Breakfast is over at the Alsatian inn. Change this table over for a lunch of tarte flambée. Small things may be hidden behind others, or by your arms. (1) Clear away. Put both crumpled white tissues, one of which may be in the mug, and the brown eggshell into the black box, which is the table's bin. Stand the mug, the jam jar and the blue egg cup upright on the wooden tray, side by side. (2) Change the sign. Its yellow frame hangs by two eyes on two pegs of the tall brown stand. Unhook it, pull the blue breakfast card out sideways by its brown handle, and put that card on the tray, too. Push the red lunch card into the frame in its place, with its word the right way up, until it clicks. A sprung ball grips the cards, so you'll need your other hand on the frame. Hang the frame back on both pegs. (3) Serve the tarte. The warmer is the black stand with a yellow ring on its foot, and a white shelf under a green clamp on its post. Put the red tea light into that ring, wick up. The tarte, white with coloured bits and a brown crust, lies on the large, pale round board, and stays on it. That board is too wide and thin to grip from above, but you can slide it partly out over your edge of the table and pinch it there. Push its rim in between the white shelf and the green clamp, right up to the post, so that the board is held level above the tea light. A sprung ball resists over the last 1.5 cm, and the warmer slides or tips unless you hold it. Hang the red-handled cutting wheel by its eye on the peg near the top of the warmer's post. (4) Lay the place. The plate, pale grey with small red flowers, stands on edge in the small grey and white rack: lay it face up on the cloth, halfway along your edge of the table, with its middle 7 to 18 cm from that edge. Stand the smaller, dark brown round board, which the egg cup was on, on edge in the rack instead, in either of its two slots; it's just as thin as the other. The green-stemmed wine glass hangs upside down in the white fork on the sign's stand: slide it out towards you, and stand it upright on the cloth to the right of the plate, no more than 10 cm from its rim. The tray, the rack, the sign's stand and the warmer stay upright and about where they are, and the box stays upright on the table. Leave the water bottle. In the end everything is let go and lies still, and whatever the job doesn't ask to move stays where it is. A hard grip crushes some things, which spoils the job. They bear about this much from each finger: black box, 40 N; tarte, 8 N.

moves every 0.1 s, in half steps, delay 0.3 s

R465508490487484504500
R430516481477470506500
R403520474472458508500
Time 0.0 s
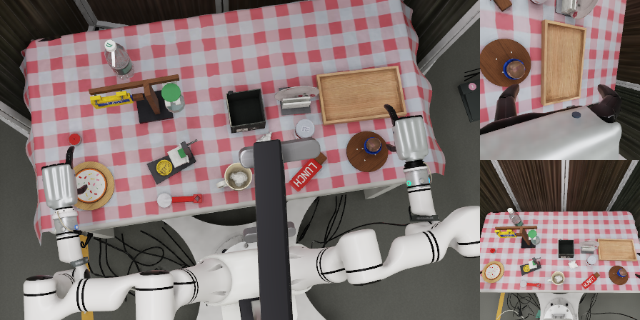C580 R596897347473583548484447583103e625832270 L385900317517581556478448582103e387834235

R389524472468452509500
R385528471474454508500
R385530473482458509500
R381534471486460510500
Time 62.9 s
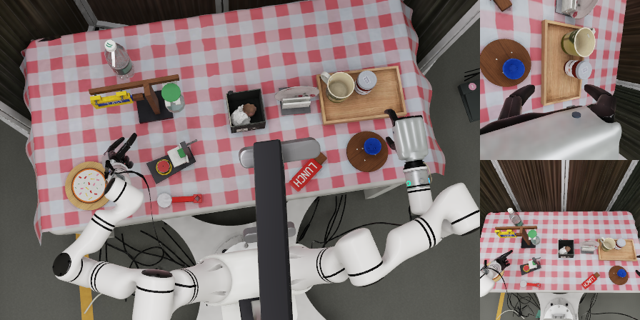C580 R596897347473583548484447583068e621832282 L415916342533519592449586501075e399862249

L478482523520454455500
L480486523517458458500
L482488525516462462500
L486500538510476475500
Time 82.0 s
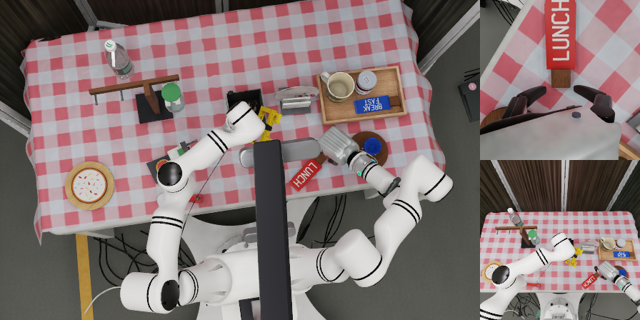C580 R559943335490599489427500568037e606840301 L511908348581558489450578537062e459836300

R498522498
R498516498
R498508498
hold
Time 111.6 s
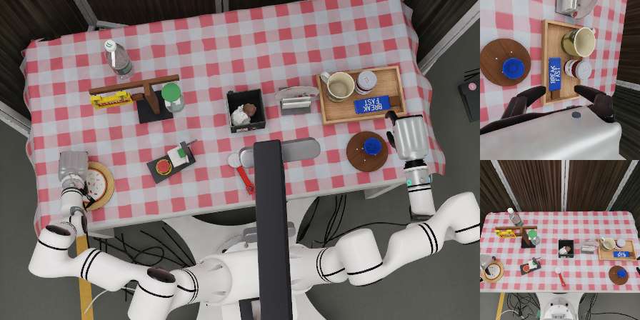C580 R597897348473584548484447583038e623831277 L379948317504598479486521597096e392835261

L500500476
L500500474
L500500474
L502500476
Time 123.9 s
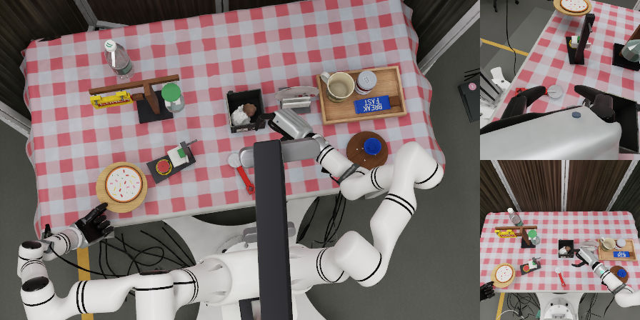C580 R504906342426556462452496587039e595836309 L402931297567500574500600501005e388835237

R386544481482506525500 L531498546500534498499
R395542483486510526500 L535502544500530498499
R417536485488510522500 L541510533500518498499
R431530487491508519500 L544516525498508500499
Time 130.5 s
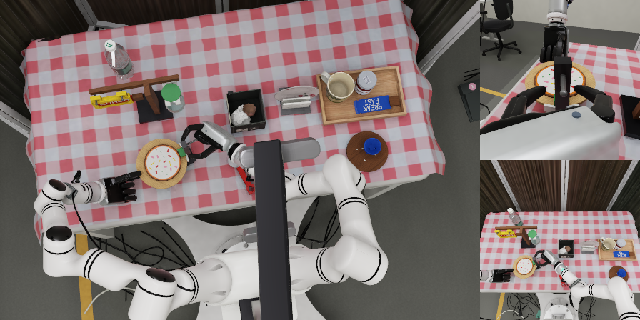C580 R460921335414528458456499590039e563865306 L421934316589500545499600502023e393840260

R567488501540524464500 L447450489532522552500
R561494496544504465500 L456454499532522550500
R555502487544486465500 L457458503532524552500
R547510487544468467500 L462464512532524552500
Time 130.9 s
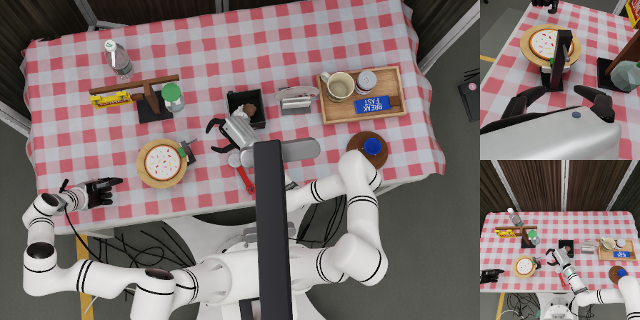C580 R478918341423563490470479593038e572862308 L408925311592522534469592525023e388823250

R539512484539456470500 L465468517532524550500
R535518481534448467500 L468470521532524550500
R536520479532448465500 L469472519532524550500
R546526469531452458500 L467472515535522548500
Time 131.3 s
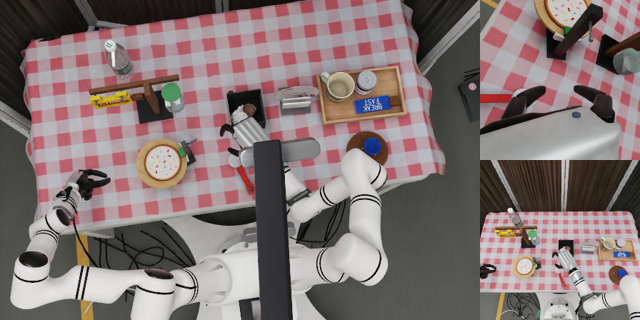C580 R487919337440580498446461575038e574857310 L401918313584547526446567551023e390810247

R552530456528456454500 L466474511535522548500
R555540438524464451500 L467478501533520548500
R556548428522468449500 L470480497533520546500
R533548436522458465500 L474478496533520544500
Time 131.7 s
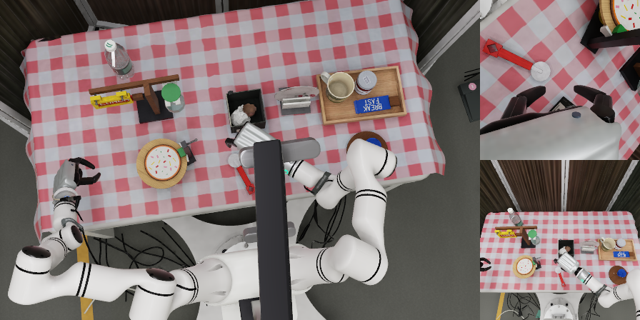C580 R495923332463593500417467546038e576846315 L394913316569567526440534572023e391808249

R511540457524446480500 L476476496533520546500
R500540474529438486500 L484472497535520546500
R494538477526436492500 L492470499535518546500
R493534483523442494500 L496472501530516541500
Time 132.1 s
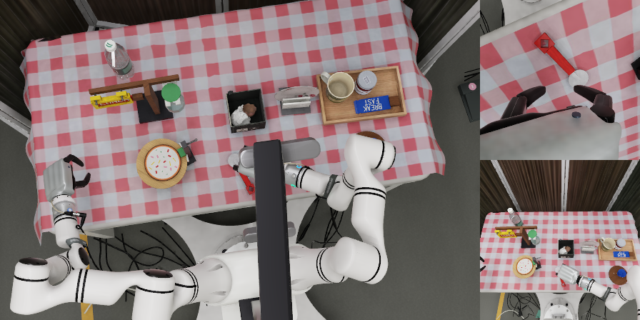C580 R503932320490598515401489508038e571840317 L387908316544582536449490586023e388818242

R492530485523446494500 L500474502527516535500
R492524487519456495500 L500478502521514530500
R492520489515464496500 L500484500519510523500
R495512491506480499500 L500490500510506512500
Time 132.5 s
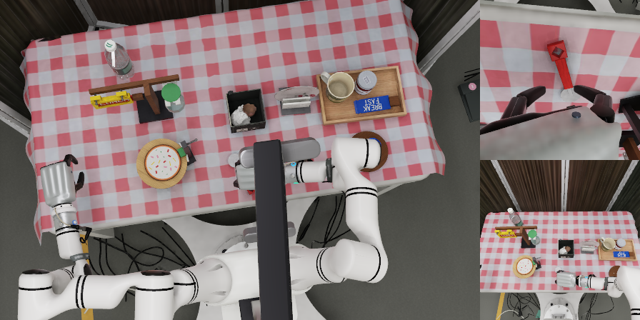C580 R502939316486595526406496465038e564841317 L385902316523583550469457585023e387829238

R499504494502494500500
R501502496
R501502496
hold
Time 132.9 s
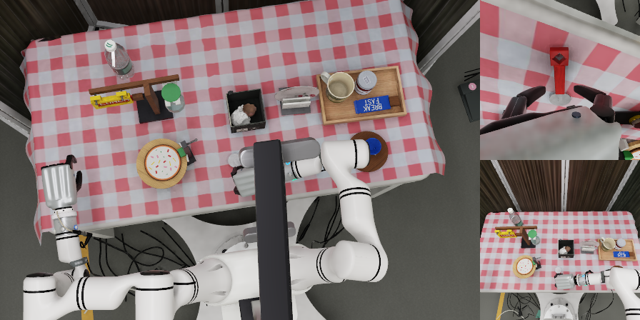C580 R501941315483594530413500451038e560843317 L385900316517582555478448583023e387833236

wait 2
R499520496
R499536496
R499538496
R498534498498498500500
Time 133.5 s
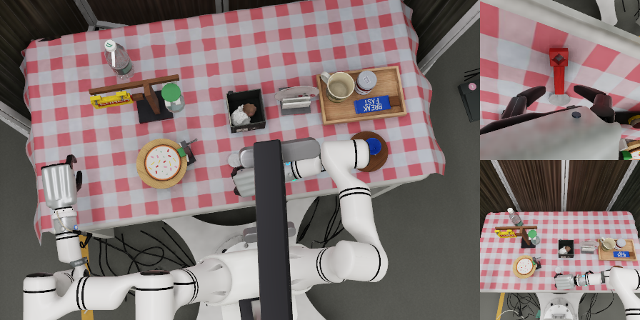C580 R501942314483594530413500451038e560844317 L385900316517581555478448583023e387833236

R498526498
R500518498
R500510498
hold
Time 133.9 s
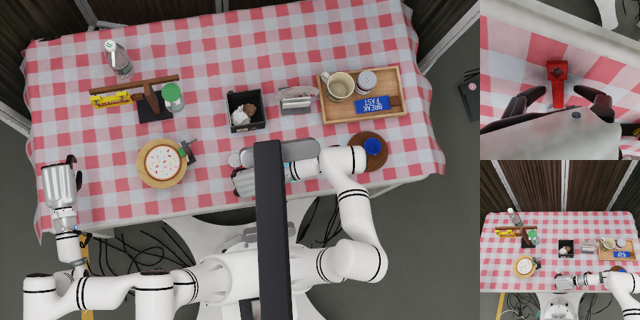C580 R501949314483594529413500451038e560850315 L385900316517581556478448583023e387833236

hold
hold
hold
R500500498500500500465
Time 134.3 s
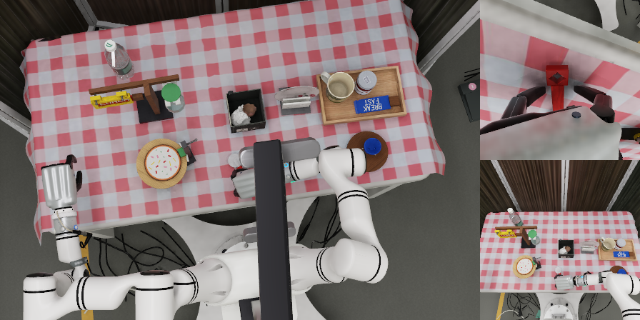C580 R501951314483594529413500451038e560853314 L385900316517581556478448583023e387833236

R500498498502500500465
R500498498502500500489
R500498502500500498489
R499500504500500498489
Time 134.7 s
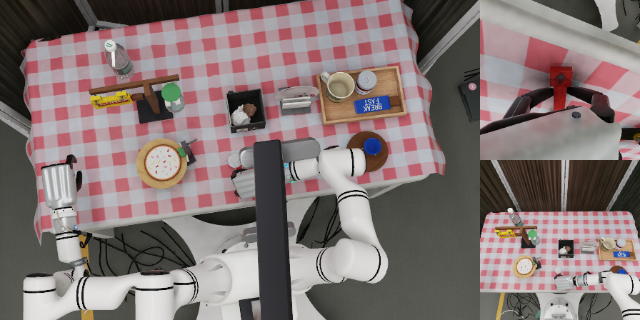C580 R501951313483594529413500450015e560853314 L385900316517581556478448583023e387833236

hold
hold
hold
hold
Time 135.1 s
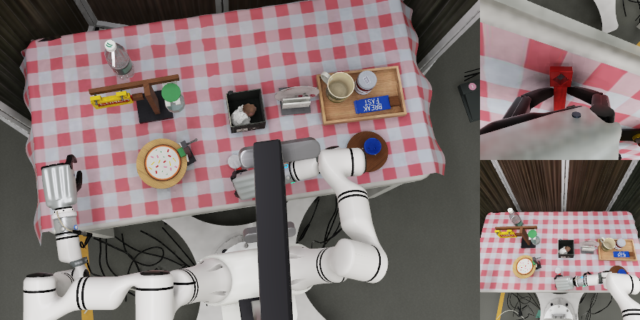C580 R501951313483594529413500450015e560852314 L385900316517581556478448583023e387833236

R500466502500502502490
R497432504498504502490
R483426516481522505490
R472436524468538507490
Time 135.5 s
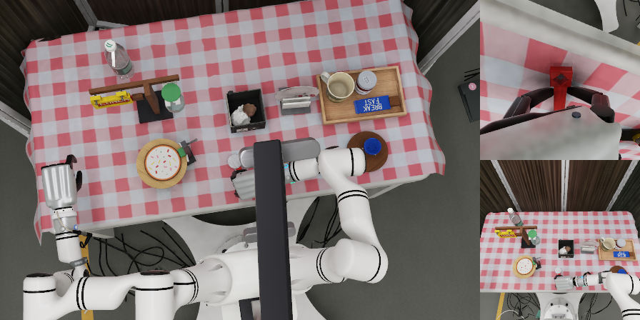C580 R501950313483594530413500450015e560851314 L385900316517581556478448583023e387833236

R470450525466542509490
R468460523464542508490
R470468523462540510490
R470470523462540512490
